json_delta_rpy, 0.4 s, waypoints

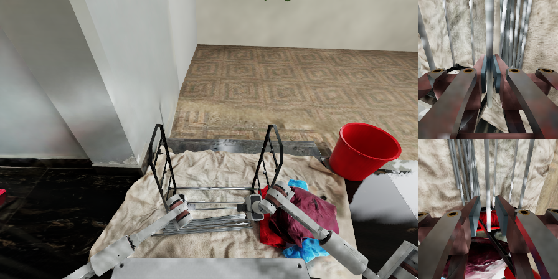R 519 -155 218, 43 4 -90, 90 4 43, 21. L 535 116 163, 35 -1 -94, -94 -4 -35, 9. Base. Camera 113 1 1051, 71 0 -71, 0 -100 0

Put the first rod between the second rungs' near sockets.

{"right": {"position": {"x": -0.8, "y": 3.7, "z": 5.6}, "rotation": {"roll": 0.1, "pitch": 0.1, "yaw": 0.8}, "grip": 0.28}, "left": {"position": {"x": -0.2, "y": 0.0, "z": 0.1}, "rotation": {"roll": 0.0, "pitch": 0.0, "yaw": -0.1}, "grip": 0.06}}
